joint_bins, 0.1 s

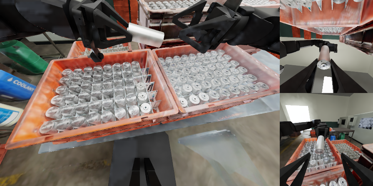R joints -85 59 86 -111 -88 36 1, 467 -80 356, 4 100 0, 100 -4 0, 83. L joints 97 -56 -94 115 -86 31 14, 444 54 348, -1 -97 -24, 100 -1 -1, 34. Torso joints 80. Base. Camera 218 25 444, 50 0 -87, 0 -100 0

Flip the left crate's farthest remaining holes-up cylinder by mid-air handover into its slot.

128 123 128 127 128 125 128 215 124 128 129 125 126 130 124 46 128 128 128 128
